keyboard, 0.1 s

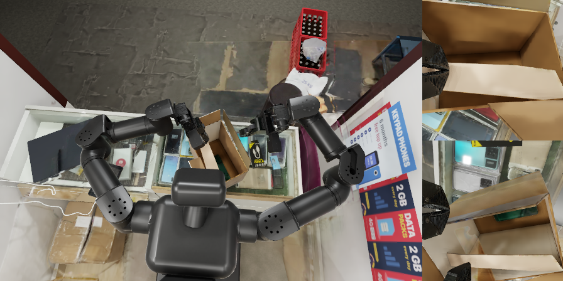R 153 1029 446, -48 88 7, -87 -45 -21, 0. L -17 1068 426, 32 94 -8, -89 27 -37, 0. Camera 1289, 1 93 38, 100 -1 0

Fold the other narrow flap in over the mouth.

R> a12 r1 s6 l1 L> a4 r13 s3 k1 l1
